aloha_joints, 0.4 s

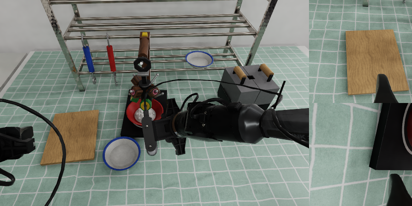R joints 49 105 -62 -41 24 -21, 333 -13 77, 56 21 -80, 79 15 59, 25. L joints -1 37 -32 0 35 -2, 228 292 215, 79 0 -61, 0 -100 0, 34. Camera 0 29 528, 69 -2 -72, -3 -100 -1
[-0.010, 0.637, -0.559, -0.009, 0.615, -0.037, 0.34, 0.849, 1.834, -1.085, -0.707, 0.424, -0.374, 0.25]

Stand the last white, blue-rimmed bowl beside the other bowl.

[-0.010, 0.637, -0.559, -0.009, 0.615, -0.037, 0.35, 0.719, 1.829, -1.160, -0.606, 0.460, -0.497, 0.26]
